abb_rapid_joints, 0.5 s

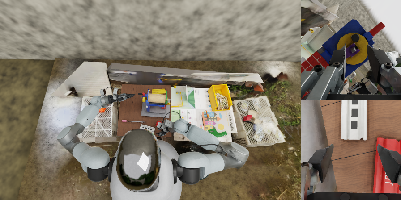R joints -40 28 -32 121 26 -41 -28, 245 -82 56, 2 51 -86, 96 -24 -12, 62. L joints 26 -41 27 -67 -87 19 75, 474 111 254, 13 -98 16, -65 4 76, 29. Camera 63 -34 1337, 33 1 -94, 3 -100 0
T_ROB_R: MoveAbsJ [-39.6,27.6,-31.8,120.6,26.2,-41.1,-28.0], vmax, fine, tool0;
T_ROB_R: g_MoveTo 62.4;
T_ROB_L: MoveAbsJ [25.9,-41.1,27.4,-66.6,-87.0,19.2,74.6], vmax, fine, tool0;
T_ROB_L: g_MoveTo 28.7;

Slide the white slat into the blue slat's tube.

T_ROB_R: MoveAbsJ [-37.8,31.0,-37.0,117.4,25.8,-40.1,-24.1], vmax, fine, tool0;
T_ROB_R: g_MoveTo 62.8;
T_ROB_L: g_MoveTo 30.3;
